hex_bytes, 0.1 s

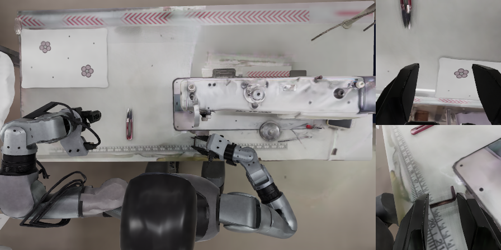R 8 734 -78, -88 42 22, 35 29 89, 27. L -296 618 10, 0 99 17, -100 1 -7, 54. Camera 768, -3 100 -3, 100 3 0

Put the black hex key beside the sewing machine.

8347DC89C7E57F377FFFF800800800800800800555
